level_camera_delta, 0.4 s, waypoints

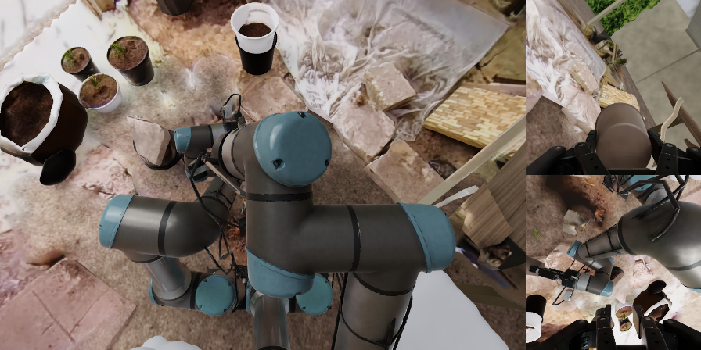R -100 548 202, -43 86 28, -81 -23 -54, 30. L 30 931 446, 94 24 24, 32 -85 -42, 66. Camera 1160, -1 96 29, 100 1 0

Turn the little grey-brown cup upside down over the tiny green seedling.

R499498498500500500501 L546556517497500533460
